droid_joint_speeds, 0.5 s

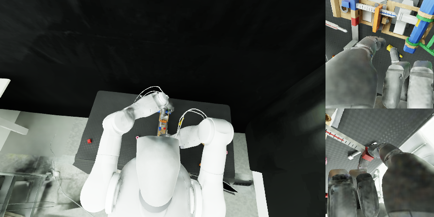R joints 128 -1 -76 112 -104 -37 -5, 282 -18 132, 2 3 -100, -20 -98 -3, 7, tips -38 -89 191, -35 -101 190, -21 -77 97, -3 -80 91, 17 -87 79. L joints 105 -1 -41 52 -80 17 20, 515 -19 171, -22 17 -96, 75 -60 -28, 17, tips -42 87 192, -40 110 192, -20 80 100, 0 82 92, 19 85 84. Camera 52 -12 1242, 43 2 -90, 10 -99 2

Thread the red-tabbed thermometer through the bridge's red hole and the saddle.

[-0.19, -0.15, 0.15, -0.15, -0.20, 0.16, 0.14, 1.00, 0.000, 0.000, 0.000, 0.000, 0.000, 0.000, 0.000, 0.000, 0.000, 0.000, 0.000, 0.000, 0.000, 0.000, 0.000, -0.04, -0.04, 0.11, 0.00, -0.11, 0.05, -0.01, 0.80, 0.000, 0.000, 0.000, 0.000, 0.000, 0.000, 0.000, 0.000, 0.000, 0.000, 0.000, 0.000, 0.000, 0.000, 0.000]
